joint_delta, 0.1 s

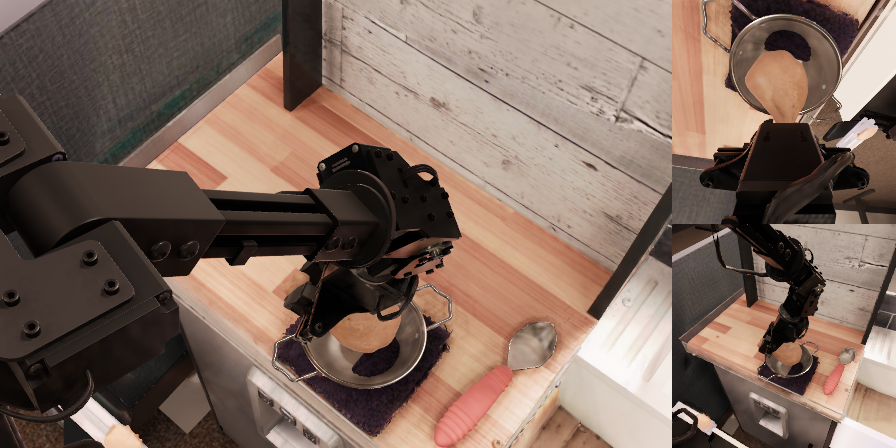R joints -10 9 36 25 63 44, 236 24 73, -16 43 -89, -94 -34 0, 17. Camera 42 -173 619, 39 35 -85, 66 -75 0

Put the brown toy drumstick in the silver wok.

R499501501502500500483
